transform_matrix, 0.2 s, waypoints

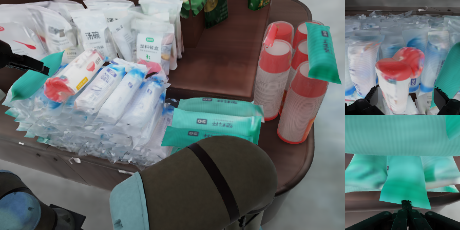R 288 -84 102, 67 -3 -74, -4 -100 0, 1. L 370 454 537, 49 2 -87, -1 100 2, 88. Camera -18 -220 965, 55 33 -77, 33 -93 -17
right matrix: 0.744 -0.041 0.667 0.288 -0.029 -0.999 -0.029 -0.084 0.668 0.002 -0.744 0.102; gripper: 0.001
left matrix: -0.872 -0.009 0.490 0.370 0.000 1.000 0.019 0.454 -0.490 0.016 -0.872 0.537; gripper: 0.088

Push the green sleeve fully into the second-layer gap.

right matrix: 0.743 -0.042 0.668 0.315 -0.030 -0.999 -0.030 -0.085 0.668 0.002 -0.744 0.102; gripper: 0.000
